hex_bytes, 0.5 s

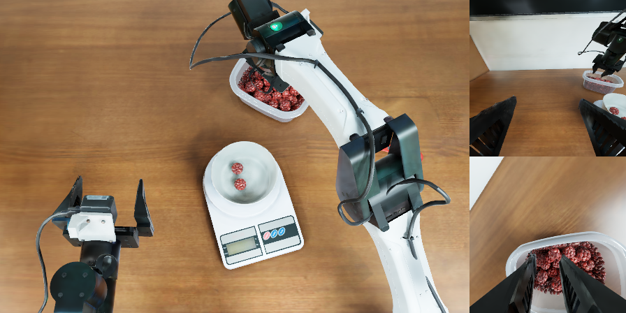R 67 821 484, 11 92 39, 71 20 -68, 29. L -207 726 214, 1 10 99, 100 2 -1, 95. Camera 897, -1 94 34, 100 1 0

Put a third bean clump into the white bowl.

7F88058138027FF801B6D800800800800800800000
